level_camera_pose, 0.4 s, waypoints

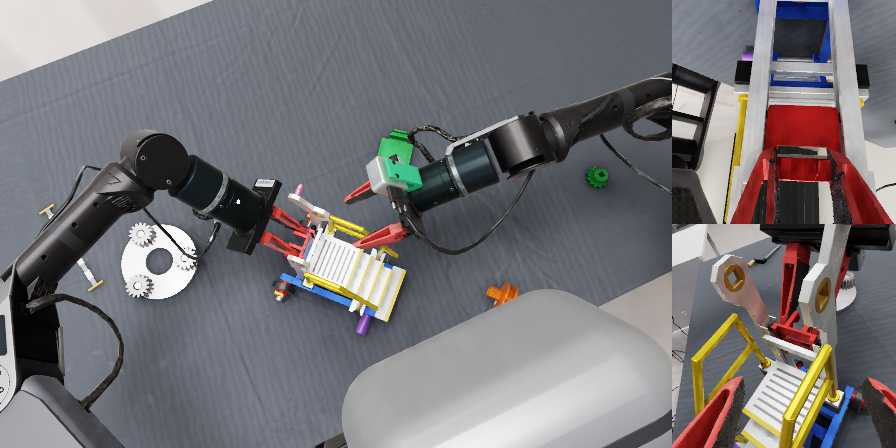R 34 684 171, -86 44 -27, -17 24 96, 65. L -62 722 151, 65 71 -26, 36 0 93, 24. Camera 923, 0 97 23, 100 0 0
R509671293414544473483524596065 L485680288565571474536500593024

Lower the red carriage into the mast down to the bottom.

R509671293414544473483524596067 L485694288565571474537500593000
